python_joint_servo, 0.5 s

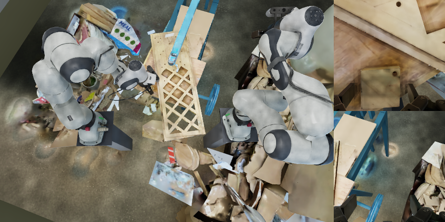R joints -6 -63 -7 -163 -2 126 -10, 349 -531 388, 47 0 -89, 1 -100 0, 88. L joints -56 17 -1 -154 2 175 -2, 238 114 7, 5 -9 -99, -83 -55 1, 88. Camera -299 -22 1222, 29 0 -96, -2 -100 -1
right.servo_j([-0.098, -1.101, -0.122, -2.840, -0.027, 2.207, -0.174])
right.gripper.move(0.088)
left.servo_j([-0.971, 0.292, -0.014, -2.680, 0.030, 3.061, -0.029])
left.gripper.move(0.088)

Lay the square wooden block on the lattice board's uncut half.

left.servo_j([-0.968, 0.274, -0.016, -2.692, 0.029, 3.059, -0.028])
